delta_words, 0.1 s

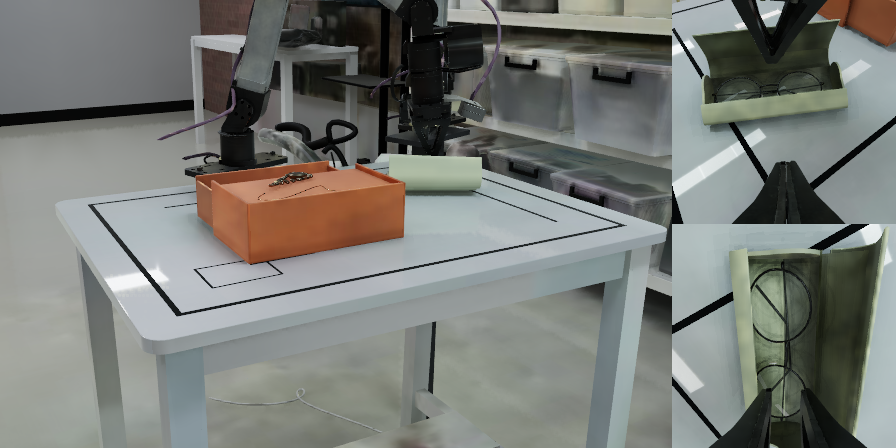R 173 283 1347, 12 99 1, 0 1 -100, 16. L 175 280 1478, -10 45 -88, -99 0 11, 0. Camera 357, 0 30 95, 100 0 0

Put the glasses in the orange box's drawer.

R right 1 down 22 away 1 ccw 1 close 1 L down 2 away 1 tipaway 0
